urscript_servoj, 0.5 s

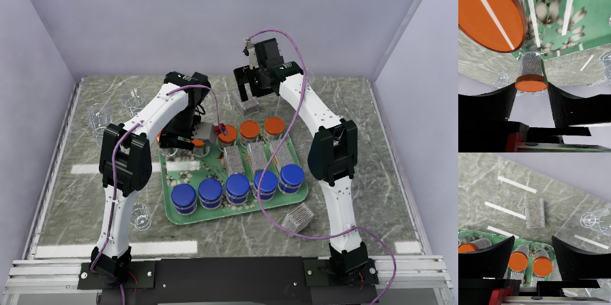R joints 21 134 128 -42 0 1, 546 -85 140, 62 26 -74, 37 -93 -1, 86. L joints -27 126 115 -84 -11 73, 386 188 111, 1 21 -98, -99 17 2, 66. Camera -180 23 962, 51 -2 -86, -2 -100 2
servoj([0.3710, 2.3306, 2.2361, -0.7351, -0.0078, 0.0095]) # right
rq_move(2) # right
servoj([-0.4733, 2.1913, 2.0058, -1.4587, -0.1884, 1.2778]) # left
rq_move(60) # left

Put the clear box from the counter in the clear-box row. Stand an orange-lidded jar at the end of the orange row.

servoj([0.3473, 2.4167, 2.2302, -0.6187, -0.0590, -0.0532]) # right
rq_move(1) # right
servoj([-0.4877, 2.2092, 1.9694, -1.3927, -0.1542, 1.2713]) # left
rq_move(180) # left
